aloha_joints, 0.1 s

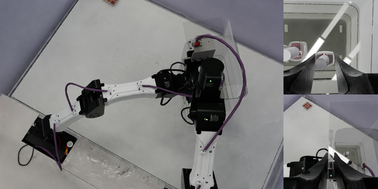R joints 27 101 143 -63 -10 -5, 370 -91 469, 75 56 -36, 61 -79 2, 10. L joints -50 135 128 -33 5 2, 399 -172 147, 44 -62 -65, -80 -59 2, 34. Camera -108 -178 1449, 29 16 -94, 48 -88 0
[-0.864, 2.352, 2.239, -0.584, 0.079, 0.033, 0.39, 0.470, 1.765, 2.499, -1.106, -0.183, -0.087, 0.11]

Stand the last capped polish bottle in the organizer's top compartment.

[-0.866, 2.367, 2.270, -0.584, 0.071, 0.053, 0.00, 0.470, 1.765, 2.499, -1.106, -0.183, -0.087, 0.05]
